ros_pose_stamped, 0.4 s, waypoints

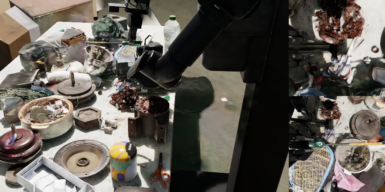R 340 -309 202, 17 5 -98, 30 -96 0, 22. L 267 -178 37, 11 -24 -96, 17 -95 26, 31. Camera 150 1083 741, 8 -86 -51, -100 -9 0
right_pose: {position: {x: 0.3405, y: -0.3089, z: 0.2017}, orientation: {x: -0.985, y: -0.149, z: -0.089, w: 0.014}}
right_gripper: {position: 0.0223}
left_pose: {position: {x: 0.2672, y: -0.1784, z: 0.0369}, orientation: {x: 0.987, y: 0.091, z: 0.046, w: 0.128}}
left_gripper: {position: 0.0310}

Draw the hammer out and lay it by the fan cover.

right_pose: {position: {x: 0.3406, y: -0.3092, z: 0.2019}, orientation: {x: -0.985, y: -0.149, z: -0.089, w: 0.014}}
right_gripper: {position: 0.0000}
left_pose: {position: {x: 0.2668, y: -0.1807, z: 0.0276}, orientation: {x: 0.987, y: 0.090, z: 0.045, w: 0.128}}
left_gripper: {position: 0.0300}
